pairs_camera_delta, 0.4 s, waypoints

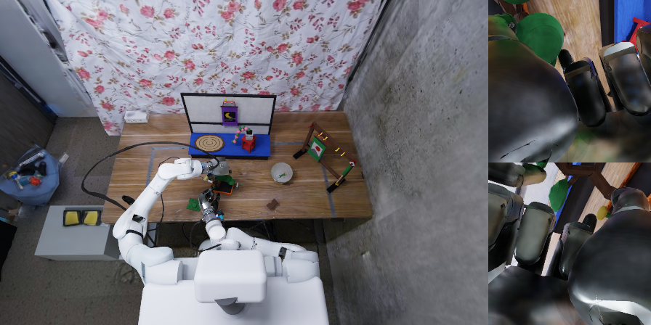R -153 155 1373, 43 -46 78, 83 55 -14, 27, tips 1 -152 239, 3 -188 239, 9 -149 145, 31 -152 139, 49 -153 126. L -127 66 1348, -16 28 95, 82 -49 29, 52, tips -37 142 229, -38 208 227, -17 158 128, 3 162 122, 21 171 111. Camera 1379, 1 -48 -88

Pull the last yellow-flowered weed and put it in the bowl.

R: position x=-35 y=+0 z=+38 rotation rx=+2.4 ry=+11.8 rz=-6.0 grip=+3 thumb thumb_x=+0 thumb_y=-1 thumb_z=+0 index index_x=+0 index_y=+1 index_z=+0 | L: position x=-2 y=+0 z=+2 rotation rx=+0.4 ry=-0.2 rz=-0.1 grip=-16 thumb thumb_x=+0 thumb_y=+0 thumb_z=+0 index index_x=+0 index_y=-1 index_z=+0
